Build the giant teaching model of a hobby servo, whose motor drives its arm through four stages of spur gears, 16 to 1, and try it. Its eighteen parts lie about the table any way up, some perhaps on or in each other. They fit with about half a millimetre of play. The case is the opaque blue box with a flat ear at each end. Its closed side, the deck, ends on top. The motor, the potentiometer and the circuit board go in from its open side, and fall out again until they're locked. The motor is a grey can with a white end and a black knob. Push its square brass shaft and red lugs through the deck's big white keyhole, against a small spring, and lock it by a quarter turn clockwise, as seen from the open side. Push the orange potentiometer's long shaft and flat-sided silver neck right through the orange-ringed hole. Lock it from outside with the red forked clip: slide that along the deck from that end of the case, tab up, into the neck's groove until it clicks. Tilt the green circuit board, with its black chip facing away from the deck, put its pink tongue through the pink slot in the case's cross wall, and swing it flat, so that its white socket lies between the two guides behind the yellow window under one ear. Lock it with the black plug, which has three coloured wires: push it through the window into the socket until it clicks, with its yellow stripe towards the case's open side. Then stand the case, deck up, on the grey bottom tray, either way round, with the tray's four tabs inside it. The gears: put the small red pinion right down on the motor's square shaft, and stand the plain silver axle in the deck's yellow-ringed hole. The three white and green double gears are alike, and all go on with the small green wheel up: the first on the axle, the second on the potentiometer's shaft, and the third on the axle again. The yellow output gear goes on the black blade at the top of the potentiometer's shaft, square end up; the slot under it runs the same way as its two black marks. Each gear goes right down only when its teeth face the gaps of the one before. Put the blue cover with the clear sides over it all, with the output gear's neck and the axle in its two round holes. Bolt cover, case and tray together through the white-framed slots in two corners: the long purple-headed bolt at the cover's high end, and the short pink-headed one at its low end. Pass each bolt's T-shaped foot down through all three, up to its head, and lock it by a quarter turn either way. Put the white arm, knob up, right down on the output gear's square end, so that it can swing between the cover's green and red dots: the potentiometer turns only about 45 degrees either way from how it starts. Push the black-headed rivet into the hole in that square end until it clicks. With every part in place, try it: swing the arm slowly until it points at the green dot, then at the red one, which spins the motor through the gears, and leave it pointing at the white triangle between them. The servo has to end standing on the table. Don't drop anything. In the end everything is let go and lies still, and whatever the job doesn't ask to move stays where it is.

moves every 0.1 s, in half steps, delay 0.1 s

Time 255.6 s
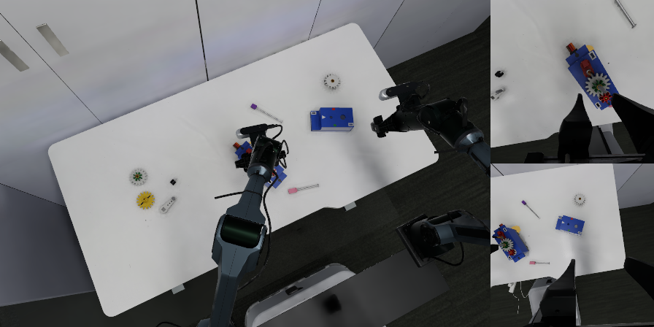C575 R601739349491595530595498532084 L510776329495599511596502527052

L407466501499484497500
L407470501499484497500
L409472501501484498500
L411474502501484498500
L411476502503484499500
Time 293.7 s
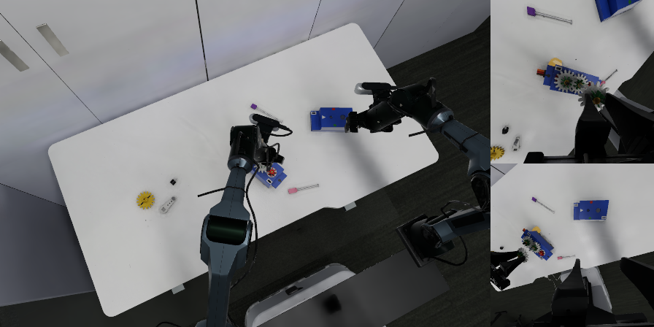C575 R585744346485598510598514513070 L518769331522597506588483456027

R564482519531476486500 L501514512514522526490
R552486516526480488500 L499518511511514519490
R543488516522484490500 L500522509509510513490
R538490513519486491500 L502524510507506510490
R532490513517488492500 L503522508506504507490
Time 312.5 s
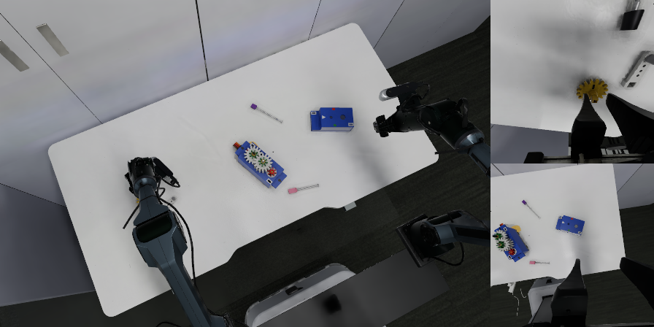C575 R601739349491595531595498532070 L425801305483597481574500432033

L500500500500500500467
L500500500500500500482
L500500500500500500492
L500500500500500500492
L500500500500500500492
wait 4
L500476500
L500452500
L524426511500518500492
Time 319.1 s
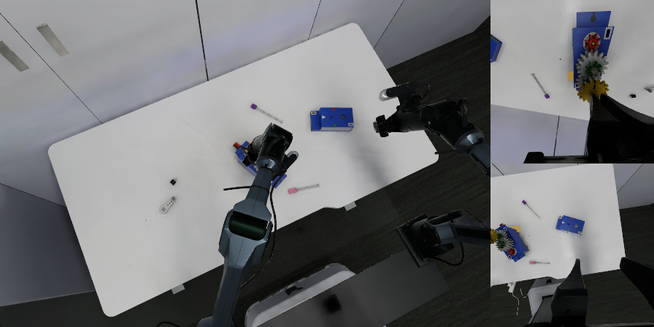C575 R601739349491595531595498532070 L511774339481597517432500427010

L497510501
L499510502
L498508504
L499506502
L497506501
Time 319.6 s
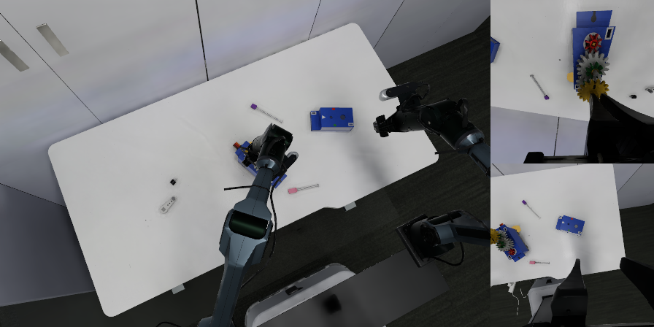C575 R601739349491595531595498532070 L511775339481597517432499427010

L497504501
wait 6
L498500499499490502492
L498500499499482502492
L497498496499476502492
L499496493498474499492
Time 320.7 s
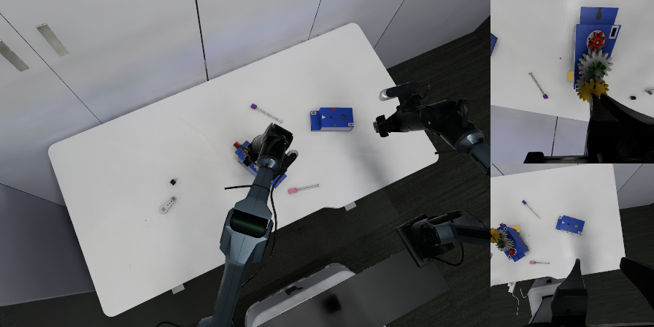C575 R601739349491595531595498532070 L511776340480597516437500422010

L499500493498482499492
L498504495497490501492
L500508496
L501512494
L501512494
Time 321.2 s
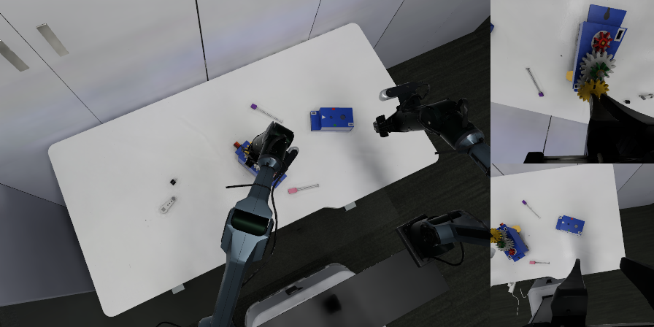C575 R601739349491595531595498532070 L511777339479597514443500418010

L500512496
L500510496
L500506496
L500504496
L500502496
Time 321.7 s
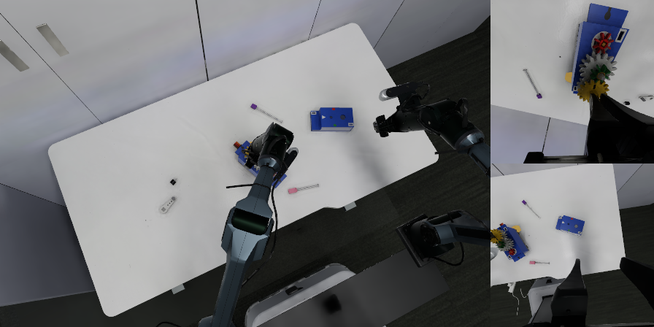C575 R601739349491595531595498532070 L511778339478597514443499418010

L500502496
L500502496
L500502496
L500502496
L500502496
L500502496
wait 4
L499502497500498500514
L499502497500498500512
L500502500500500500508
L501498503
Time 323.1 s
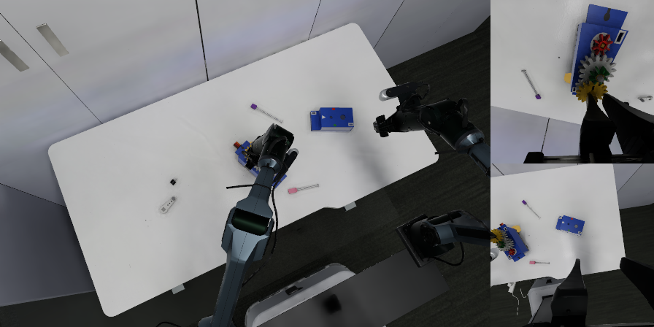C575 R601739349491595531595498532070 L511779338478597513444499417020

L501496503
L501498503
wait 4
R498496499496516503521 L503482499
R499492497493530506521 L505466498
R500492500492542507511 L506452496
R500494500490546507500 L507444494
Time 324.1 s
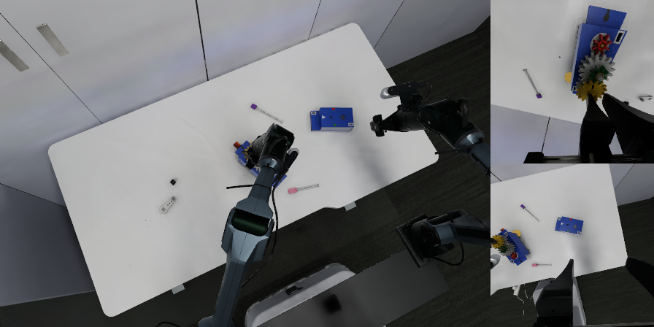C575 R601738349493595530598501520090 L511776338478597514444499417020

R501502503491548505500 L503450495502484496500
R500508504489548504500 L498460495506468492500
R498516508489548504500 L493466492510454489500
R497520512489548506500 L490468489510450487500
R495526515489548506500 L483472483509448486500
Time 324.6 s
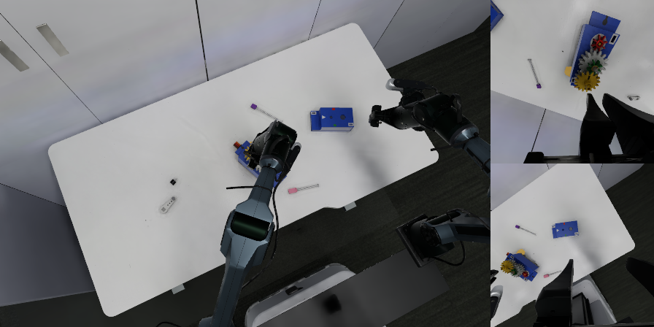C575 R600739350498596527599506487091 L511769337477596514459504409020

R492528518489548506500 L478474481511448485500
R490532522489546504500 L473476478511448485500
R486536525489546504500 L471474477514448484500
R483542527489548504500 L467474476514448484500
R482544529489548506500 L466472473514448484500
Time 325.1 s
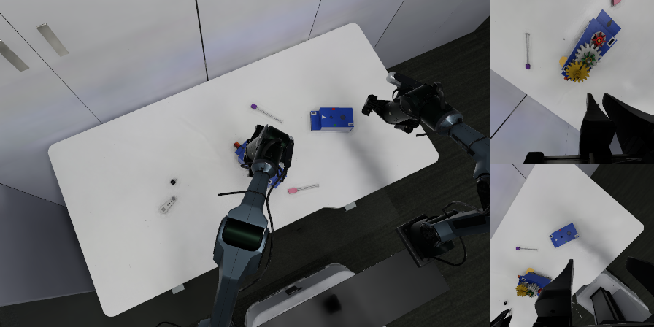C575 R598746355502598521589508455091 L505764330479597513491511401020

R478548534489548506500 L461474471514448484500
R477550535489548504500 L458474467514448484500
R471556537490548507500 L454474465514448484500
R470560537490548507500 L454474465514448484500
R470564537490548507500 L451474464516448485500
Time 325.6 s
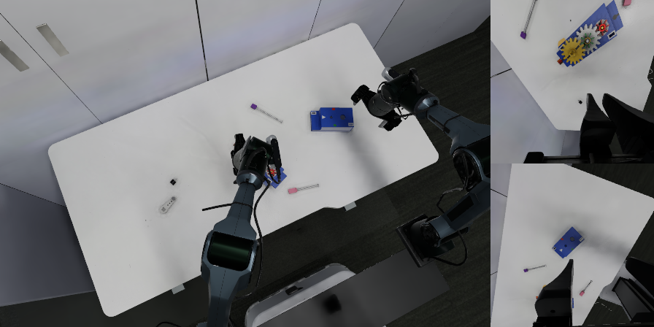C575 R593756363505599514570507429091 L496760322481597514525518405020

R464566538490548507500 L450474461516448485500
R464568538490550507500 L446474459516448485500
R463572536492550507500 L446474459514448484500
R469576534489550508500 L445476457514448484500
R472580531489550508500 L443476456514448484500
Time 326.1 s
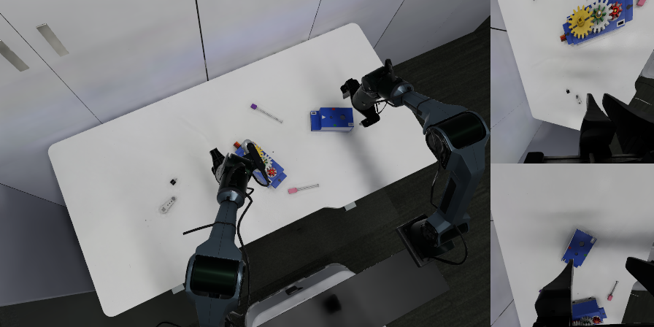C575 R587771371505600508543505410091 L486755312483597516555523420020

R474584527489550508500 L443476456515450487500
R476588522490550507500 L443476456515450487500
R485562513493536506500 L462482473511464490500
R489562508495534506500 L463484476511464490500
R491570509495536506500 L458482472512462488500
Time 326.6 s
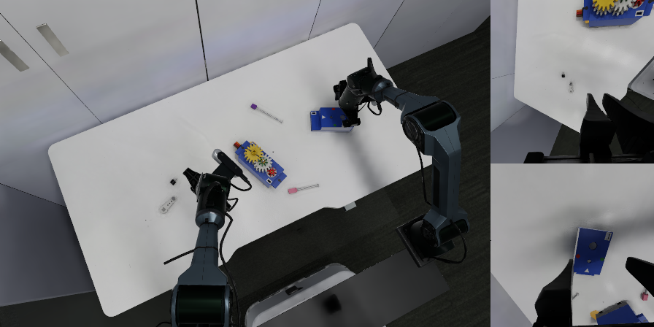C575 R583786374503600502517501401091 L475751302483597517576524440020

R494560508496532505500 L467486476511468490500
R500538504496522503500 L460484472511462490500
R501514503498512504500 L454482467512458488500
R500504504499506502500 L450480461515452487500
R500502504 L444478458515450487500
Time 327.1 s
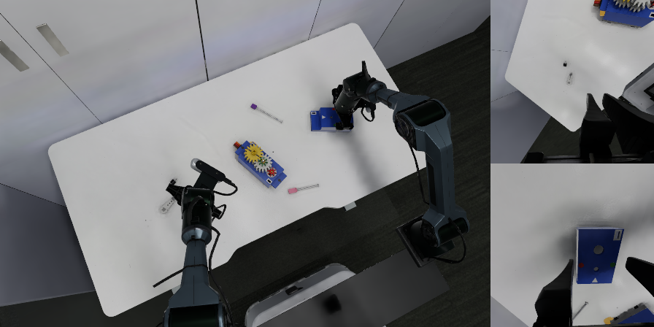C575 R582793375501600500504500400091 L466749294484597519590522462020

R503502504 L446480459515448487500
R502504501 L447480462515448487500
R502504501 L449482463516448485500
L450482465516448485500
L454482467515450487500
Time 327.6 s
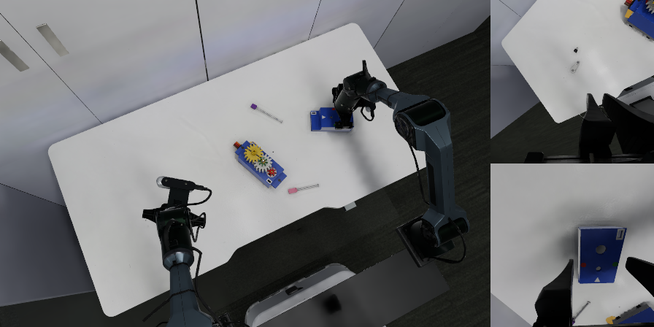C575 R582793376501600500503500400091 L456745284485597521599517496020

L456482471515450487500
L470486484513464491500
L474488485512464493500
L473488487512464493500
L476488489511468492500
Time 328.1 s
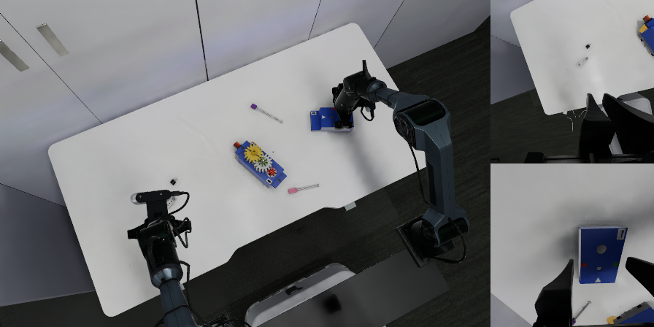C575 R582793376501600500503500400091 L449744278484596522597511522020

L477488492511468492500
L481490493511468492500
L482490492511468492500
L486490493510474493500
L485490495510472493500
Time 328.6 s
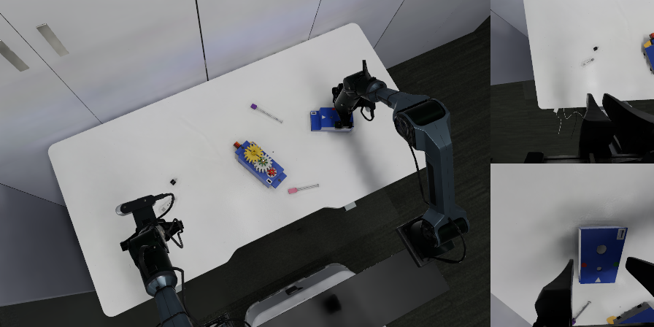C575 R582793376501600500503500400091 L446742275484596523592506540020

L485490495510470493500
L485490495511464492500
L488492497510474493500
L493494501506484496500
L496494505505492498500
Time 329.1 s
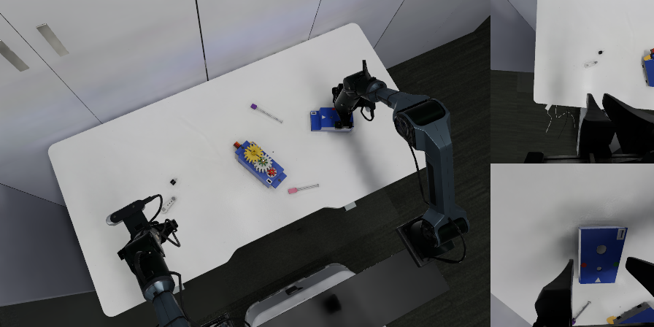C575 R582793376501600500503500400091 L444742274483596524585502553020

L497494505505494498500
L496494505505494498500
L496494505504494500500
L497494505
L497496505
